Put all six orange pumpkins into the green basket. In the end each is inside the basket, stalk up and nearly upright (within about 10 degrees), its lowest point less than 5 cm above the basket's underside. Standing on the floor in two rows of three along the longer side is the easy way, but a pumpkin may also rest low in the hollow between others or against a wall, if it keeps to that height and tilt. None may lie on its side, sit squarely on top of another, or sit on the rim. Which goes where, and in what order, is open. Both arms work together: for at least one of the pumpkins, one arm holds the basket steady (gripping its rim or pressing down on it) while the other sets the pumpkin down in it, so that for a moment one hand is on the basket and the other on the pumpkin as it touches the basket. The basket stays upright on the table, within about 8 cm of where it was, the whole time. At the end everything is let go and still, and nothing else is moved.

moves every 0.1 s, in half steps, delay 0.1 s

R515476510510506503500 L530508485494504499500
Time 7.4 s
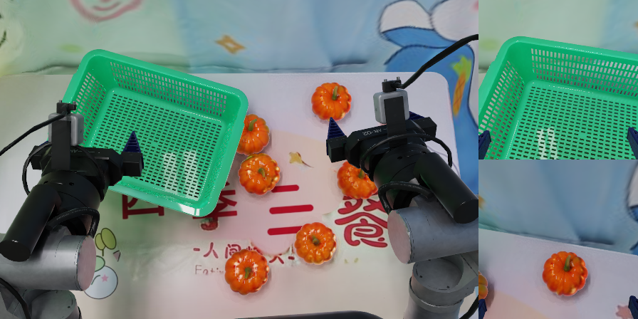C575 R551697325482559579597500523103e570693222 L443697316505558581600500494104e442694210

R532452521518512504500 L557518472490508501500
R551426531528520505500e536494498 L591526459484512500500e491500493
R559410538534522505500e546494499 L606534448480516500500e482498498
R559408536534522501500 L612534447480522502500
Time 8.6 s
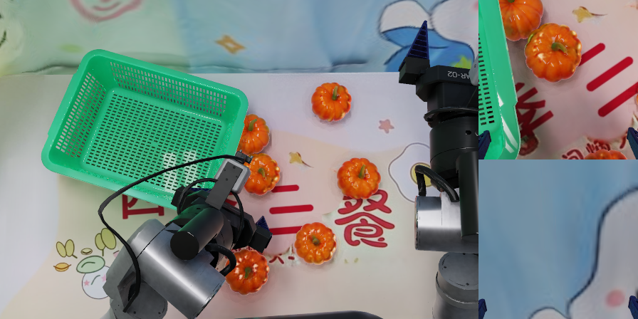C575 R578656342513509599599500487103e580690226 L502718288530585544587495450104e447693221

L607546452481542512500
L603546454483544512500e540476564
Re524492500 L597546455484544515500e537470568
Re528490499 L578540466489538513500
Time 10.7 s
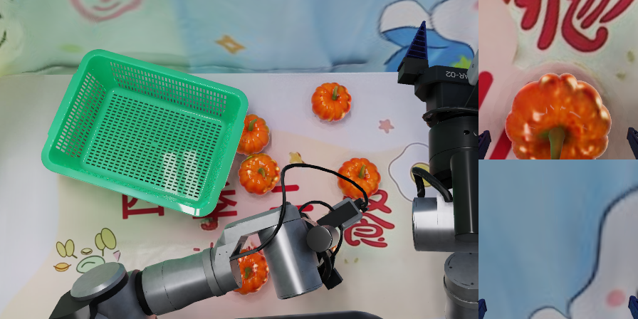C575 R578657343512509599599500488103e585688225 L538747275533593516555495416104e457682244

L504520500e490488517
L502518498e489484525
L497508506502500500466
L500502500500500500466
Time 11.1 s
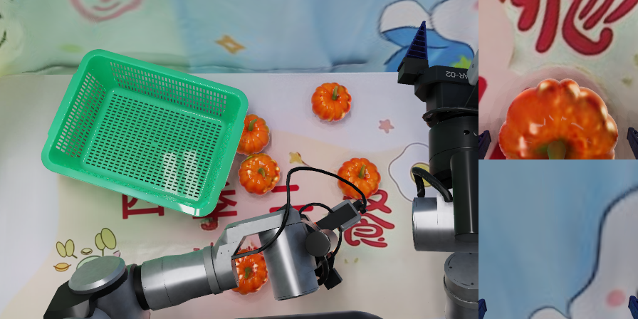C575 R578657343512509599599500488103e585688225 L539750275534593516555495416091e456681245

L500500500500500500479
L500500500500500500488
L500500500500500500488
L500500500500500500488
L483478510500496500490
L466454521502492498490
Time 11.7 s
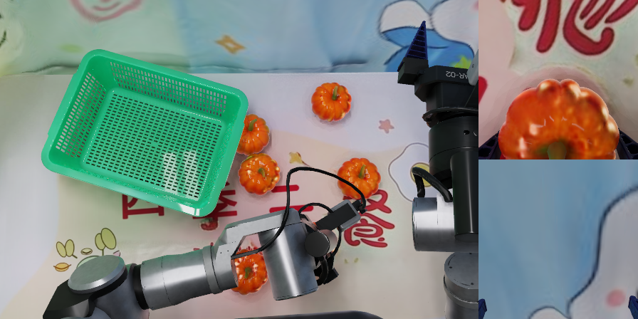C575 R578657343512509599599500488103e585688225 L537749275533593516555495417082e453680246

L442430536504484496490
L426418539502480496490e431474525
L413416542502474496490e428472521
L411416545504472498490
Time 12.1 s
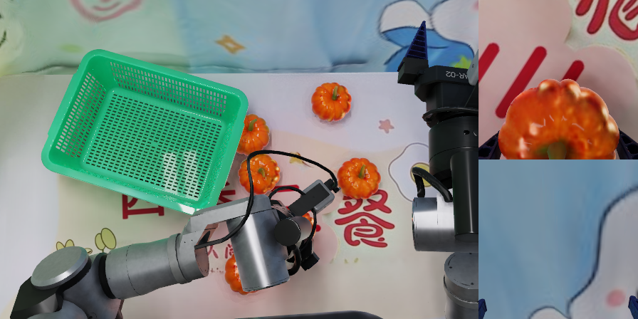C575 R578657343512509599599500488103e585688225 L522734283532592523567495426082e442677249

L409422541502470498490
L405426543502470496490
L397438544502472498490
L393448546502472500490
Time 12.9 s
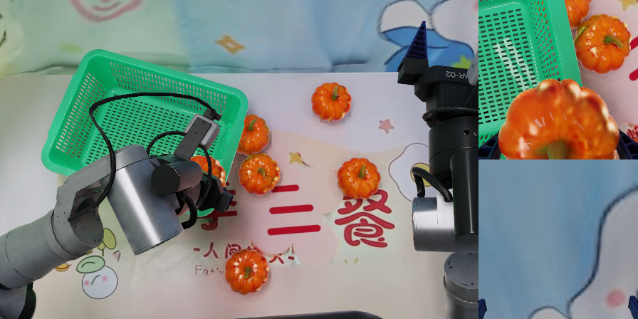C575 R578657343512509599599500488103e585688225 L479714302521592534589496456082e414664247

L380516552496482502490
L380520550496484502490
L393518546496484502490
L406516539496486502490
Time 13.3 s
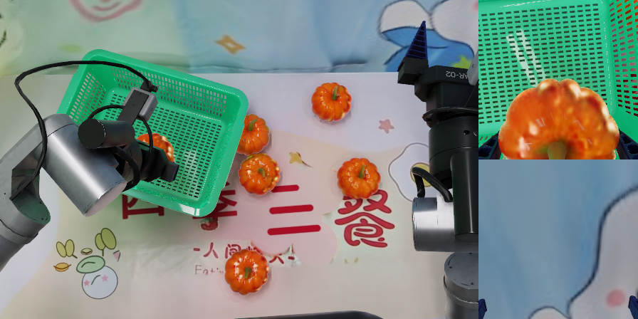C575 R578657343512509599599500488103e585688225 L456717313516593534594496466082e406660242

L448508521498492500490
L481504506
hold
hold
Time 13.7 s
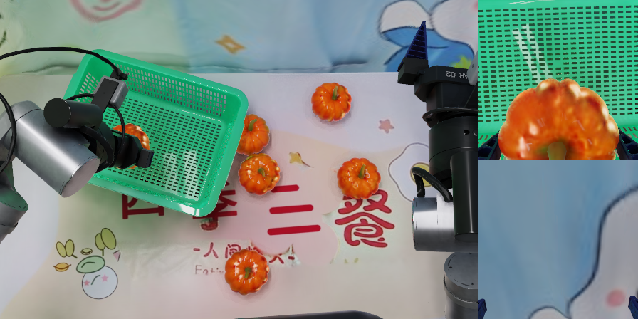C575 R578657343512509599599500488103e585688225 L449718315515593533595496469082e404660241

hold
L500538498
L500574498
L499592492
L499584494
L499570494
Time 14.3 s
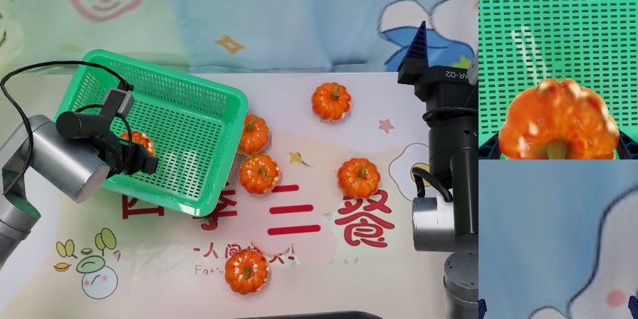C575 R578657343512509599599500488103e585688225 L450733316516593534595495469082e406665239

L501560494
L500548496
L500542496
L498532498
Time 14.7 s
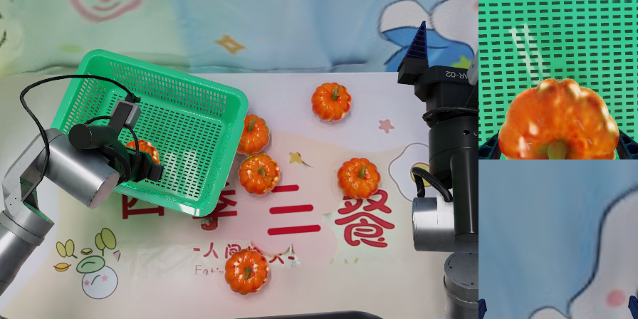C575 R578657343512509599599500488103e585688225 L450743315516593534595495469082e409669238

L500528496
L500522496
L500518496
L498510498500500502514
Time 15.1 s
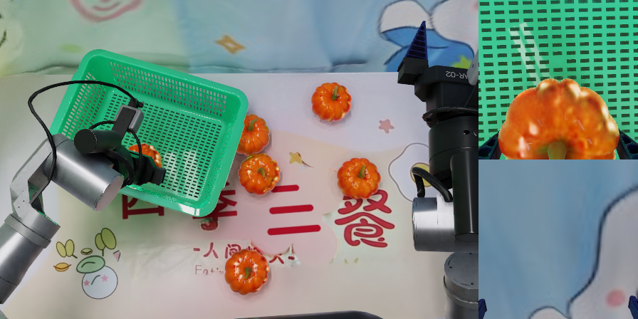C575 R578657343512509599599500488103e585688225 L450748315516593534595495469082e410670237

L498506498500500502509
L500504498498500500505
hold
Le504508496
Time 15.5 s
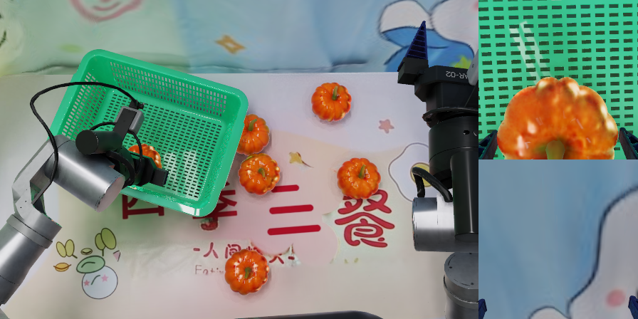C575 R578657343512509599599500488103e585688225 L450749315515593533595495470091e411671237

Le504506496
hold
hold
L498478504
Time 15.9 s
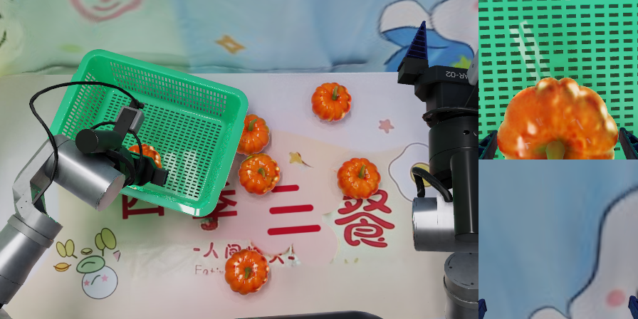C575 R578657343512509599599500488103e585688225 L450748315515593533595495469091e411671237

L497458510
L515426514510496497500
L532408503519492494500
L554406485527488493512
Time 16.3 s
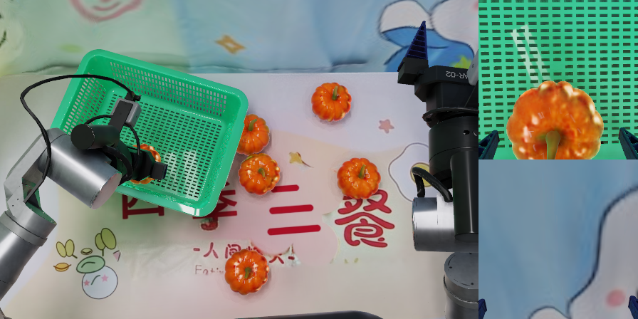C575 R578657343512509599599500488103e585688225 L453736316516591539596495473091e409670236

L567410472531484491512
L584418462533484491507
L590424465535484491500e542556466
L606448462529484493500e575568477
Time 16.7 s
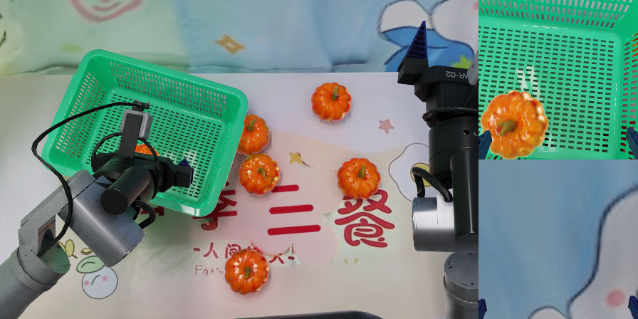C575 R578657343512509599599500488103e585688225 L468718311513577562599495485102e412676230

L610470461525480492500
L616492465520482496500
L616512465516482498500
L613526473514482499500
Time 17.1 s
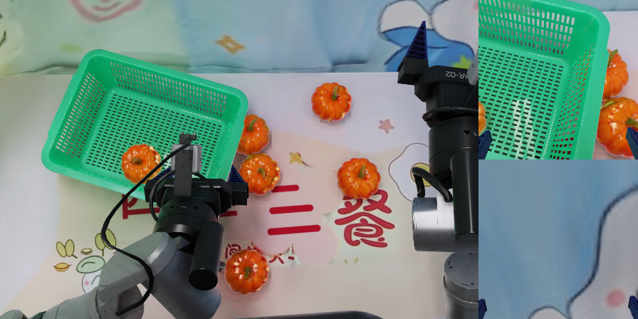C575 R578657343512509599599500488103e585688225 L490715304504565576600493500102e432687227

L611536475510484501500
L588534481506486501500
L566530486504490502500
L531516495502494502500
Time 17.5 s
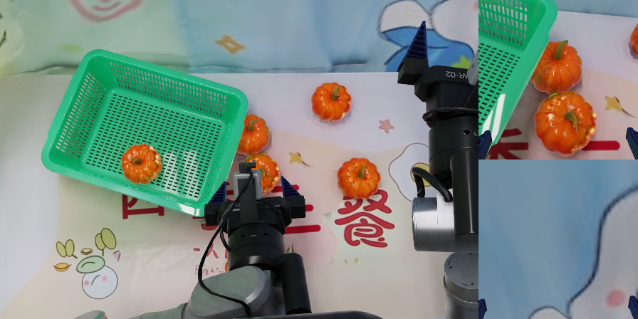C575 R578657343512509599599500488103e585688225 L509721300497561579599492510102e450691226

L508506499
L498498504
L498498502
L498498502
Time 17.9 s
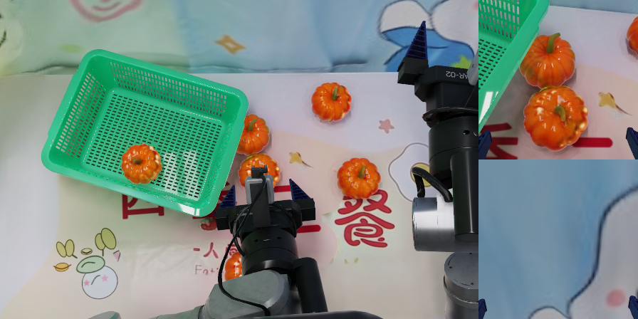C575 R578657343512509599599500488103e585688225 L510722300496560580599493511102e453692225

L498498502
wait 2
L503532490
L506566480498500500500
L507588475494502499500
L504586480
L498572502494502499500e490496515
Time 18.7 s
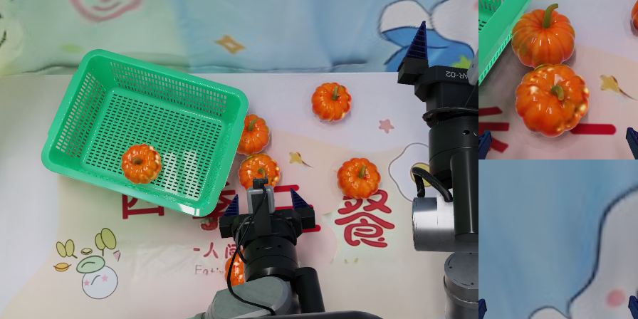C575 R578657343512509599599500488103e585688225 L512736297497561579599491511102e453692224

L496558522494502499500e491490533
L494532542498502500500
L494526540
L490518539
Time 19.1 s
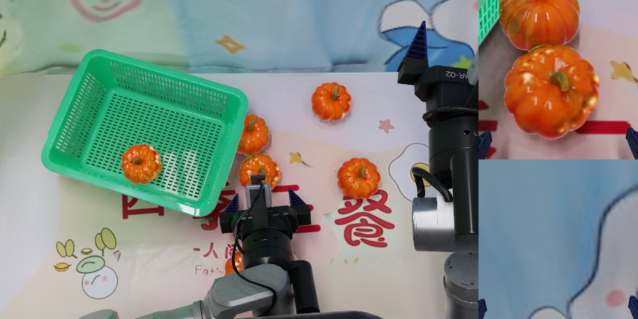C575 R578657343512509599599500488103e585688225 L512745302499564577599490510102e452691228

L493516533498500500500
L495512528e494486536
L496508524e492484537
L496508522500502502500
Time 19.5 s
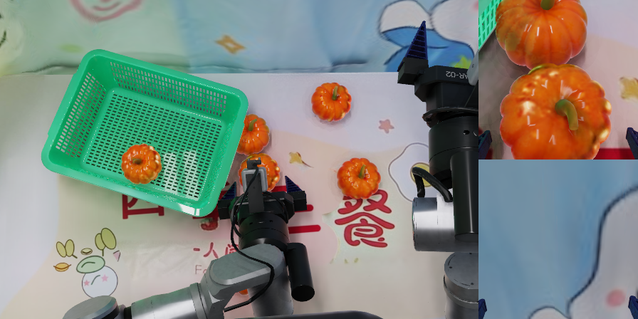C575 R578657343512509599599500488103e585688225 L510748308499565576599490510102e451689232

L498510518
L496508516
L497506514498500500500
L499502508498500500467e494490520
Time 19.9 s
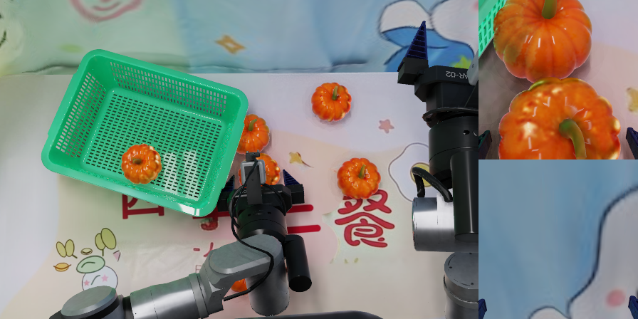C575 R578657343512509599599500488103e585688225 L510750311499566575599490510102e451687235

L500500504500500500467e494492518
L498500502500502500480
L498502500500502500486
L500500500500500500486
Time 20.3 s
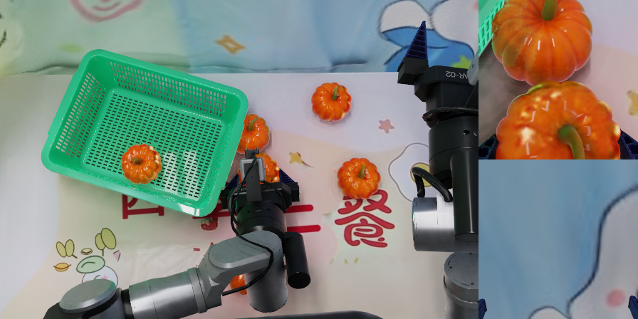C575 R578657343512509599599500488103e585688225 L510750312500566575599489509084e451686237

L500500500500500500487
L516478500
L532454501
L554422505498500498490
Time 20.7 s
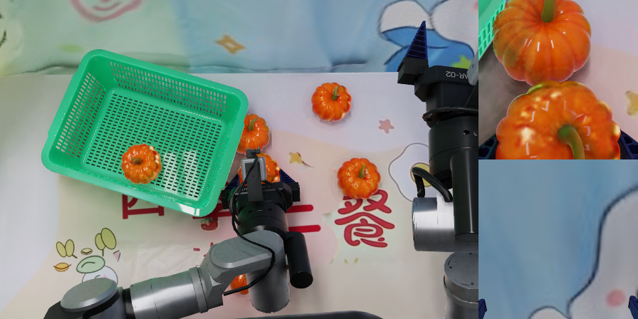C575 R578657343512509599599500488103e585688225 L513746312500566575599490509084e453685239

L558404508
L538388520496502498490e523462555
L513386529492502497490e504452563
L475388546496498498490
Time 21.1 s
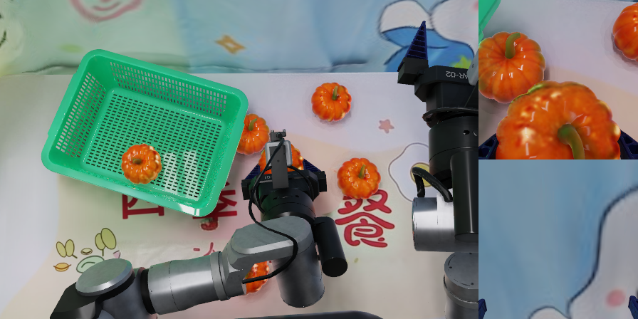C575 R578657343512509599599500488103e585688225 L520725315500570572599490510084e456680246

L453402548496498496490
L419438550
L403462549502496498490e415474522
L389488543e409480507
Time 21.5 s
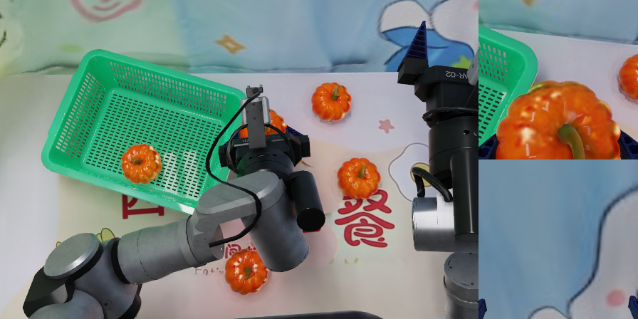C575 R578657343512509599599500488103e585688225 L504712324499571570599489512084e446674253

L391494543504496500490
L388510537
L388516533502496500490
L386516535
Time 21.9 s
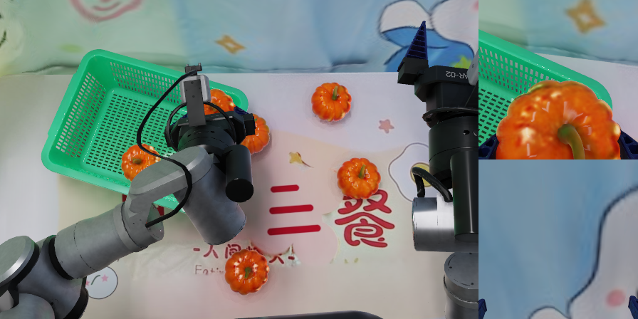C575 R578657343512509599599500488103e585688225 L484712332498570572599490513084e431671252

L388518533502496500490
L384518535504494502490e443496462
L384522535504494502490e451498463
L382522534
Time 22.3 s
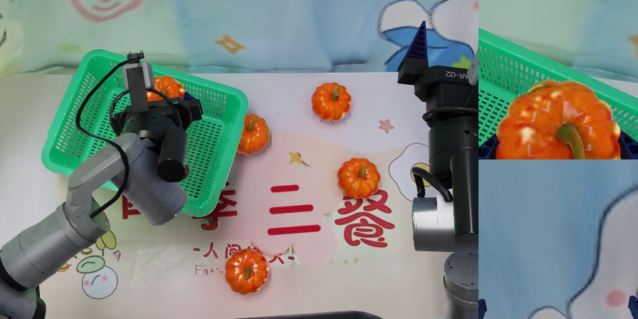C575 R578657343512509599599500488103e585688225 L459716340495567574598490516084e416669245

L380520534502496500490
L395516530502494502490
L411516525
L452508513
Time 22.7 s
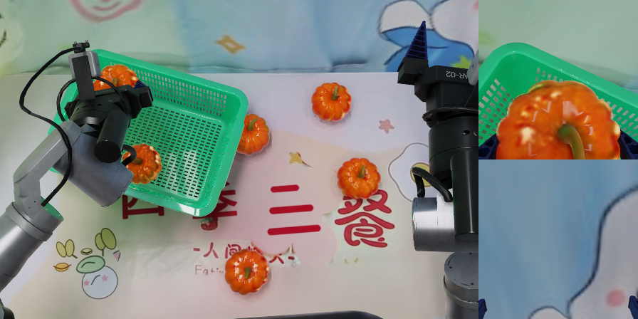C575 R578657343512509599599500488103e585688225 L438719347493567574598490517084e409666241

L480502504e499506492
Le505510492
hold
L496502498
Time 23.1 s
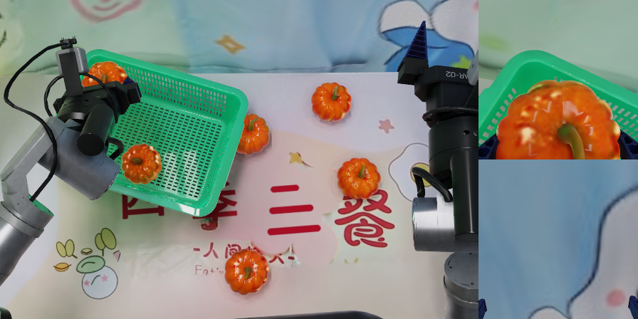C575 R578657343512509599599500488103e585688225 L436719348493566574598490518084e409666240

L496502498
hold
hold
hold
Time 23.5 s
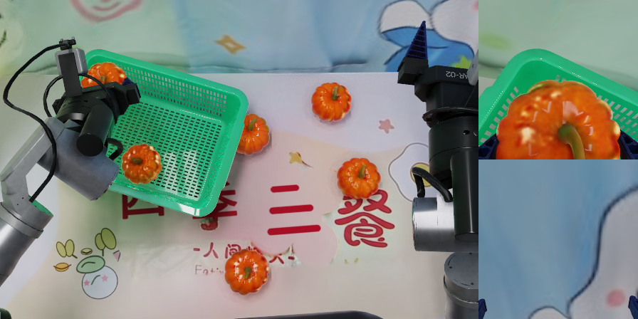C575 R578657343512509599599500488103e585688225 L436719347492567574598491518084e409667239

L499536494
L499572490
L502592484
L501584488
L503570494
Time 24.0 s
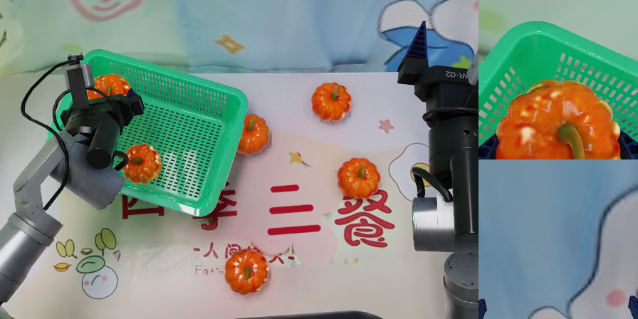C575 R578657343512509599599500488103e585688225 L436734346493566575598491518084e413672238

L506560499
L508546505e530522499
L508538505e528518501
L505530507
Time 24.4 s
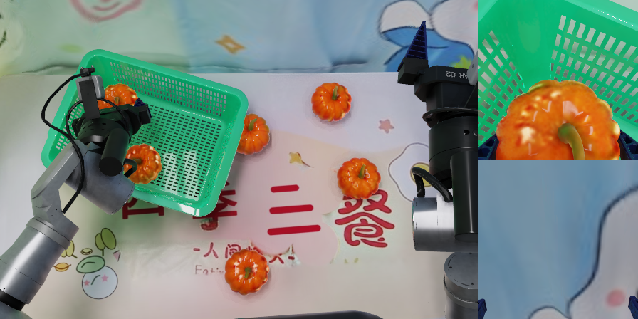C575 R578657343512509599599500488103e585688225 L437743346493566574598491518084e417676237

L503524506
L507516507
L507512507
L506506505502500498514
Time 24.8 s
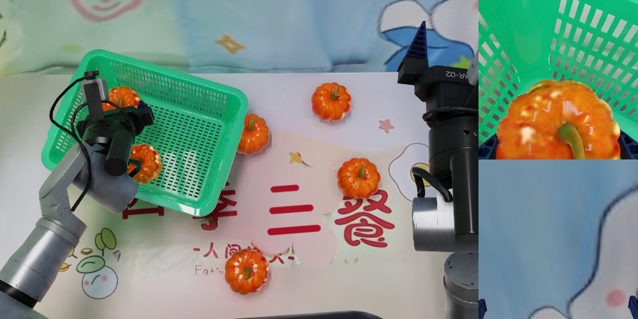C575 R578657343512509599599500488103e585688225 L437748347492567574598491518084e420677238

L504502504502500500507
hold
hold
hold
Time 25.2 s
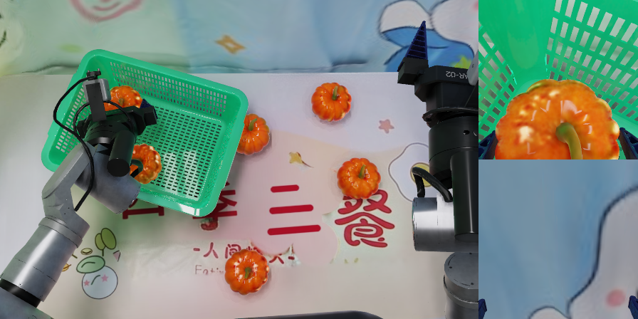C575 R578657343512509599599500488103e585688225 L438748348492566575598491518091e421677238

hold
L506478497
L511454493
L524430476500510498500
L536418457500520500500
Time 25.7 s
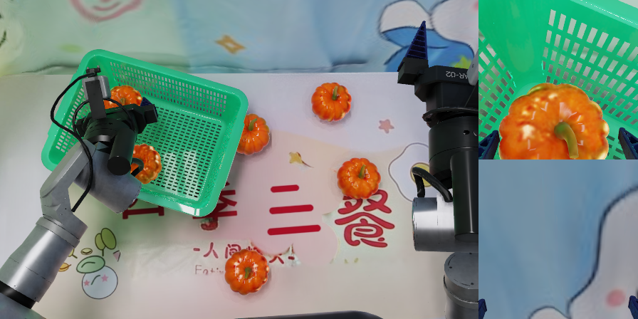C575 R578657343512509599599500488103e585688225 L440740346494567574598491516091e416675236

L549418436500530502500
L560424424500536502500
L561430414498540504513
L563432414498540502513
